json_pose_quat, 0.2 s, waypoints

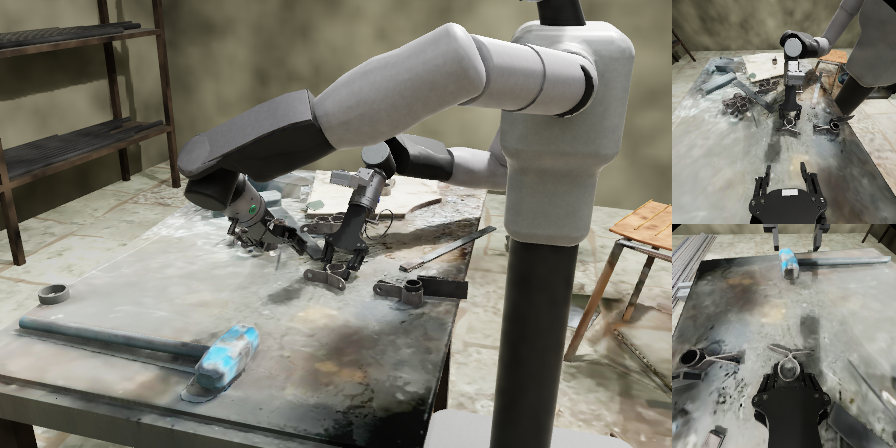R 372 148 16, 14 72 -68, 98 -19 1, 36. L 415 320 136, -8 -70 -71, -99 11 0, 56. Camera 37 1234 565, 27 -89 -37, -96 -29 -1
{"right": {"position": [0.372, 0.148, 0.016], "rotation": [0.252, -0.706, -0.586, -0.308], "gripper": 0.036}, "left": {"position": [0.415, 0.320, 0.136], "rotation": [0.284, 0.617, -0.688, 0.255], "gripper": 0.056}}

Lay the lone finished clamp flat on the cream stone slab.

{"right": {"position": [0.371, 0.149, 0.017], "rotation": [0.255, -0.706, -0.585, -0.308], "gripper": 0.000}, "left": {"rotation": [0.284, 0.617, -0.688, 0.254]}}
